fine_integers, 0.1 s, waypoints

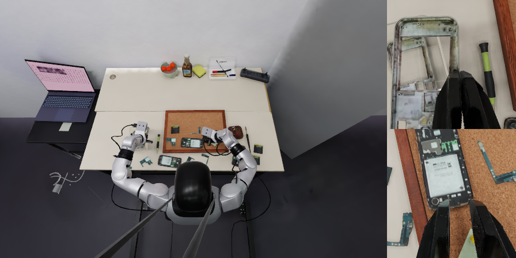R 339 -55 63, 16 62 -76, 97 -25 0, 19. L 348 283 90, 53 -6 -84, -14 -99 -2, 1. Camera -46 -2 1002, 44 1 -90, 1 -100 -1
33923,-5488,6265,-20620,-16013,-7514,1854,34838,28264,9001,29873,-2152,8696,88

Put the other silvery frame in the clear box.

33919,-5507,6240,-20628,-15882,-7484,2006,34878,30226,8364,30376,-390,8657,0
